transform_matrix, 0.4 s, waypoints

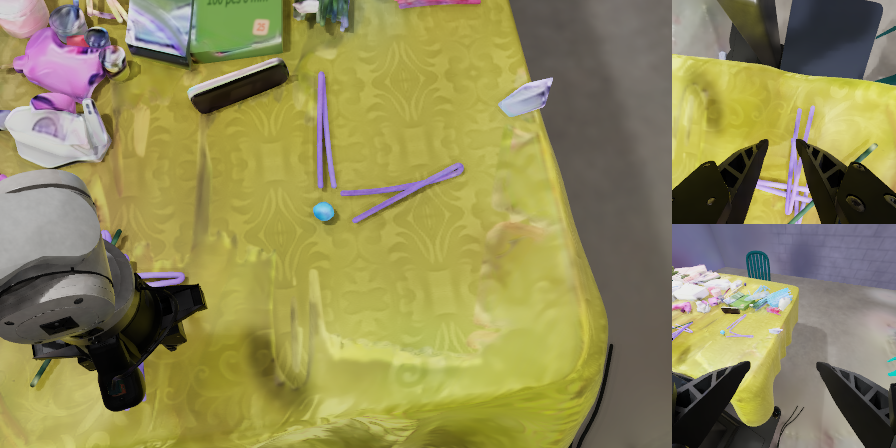R 253 -413 270, 75 30 -60, 37 -93 0, 82. L 294 170 37, -5 -4 -100, -19 98 -3, 34. Camera 104 12 792, 36 -4 -93, -12 -99 0
right matrix: 0.555 0.369 0.746 0.253 0.218 -0.930 0.297 -0.413 0.803 -0.002 -0.596 0.270; gripper: 0.082
left matrix: -0.981 -0.187 -0.045 0.294 -0.186 0.982 -0.036 0.170 0.051 -0.027 -0.998 0.037; gripper: 0.034

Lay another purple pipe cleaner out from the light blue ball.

left matrix: -1.000 -0.018 -0.002 0.279 -0.018 1.000 0.000 0.194 0.002 0.000 -1.000 0.036
